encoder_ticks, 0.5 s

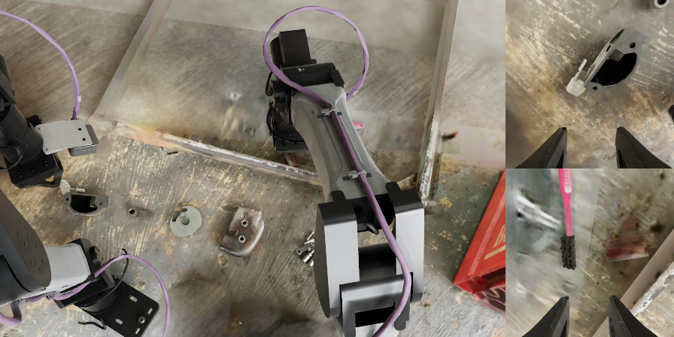R joints 39 132 112 -54 1 94, 401 92 91, 22 16 -96, -79 -55 -27, 26. L joints 54 75 53 -68 0 87, 116 391 127, -2 -1 -100, -54 -84 2, 32. Camera 23 -50 796, 36 21 -91, 49 -87 0
2491,3549,3322,1431,2057,3114,26,2661,2904,2647,1272,2044,3035,32

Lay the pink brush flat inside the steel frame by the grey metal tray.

2491,3549,3320,1429,2057,3115,27,2661,2904,2647,1272,2044,3035,32
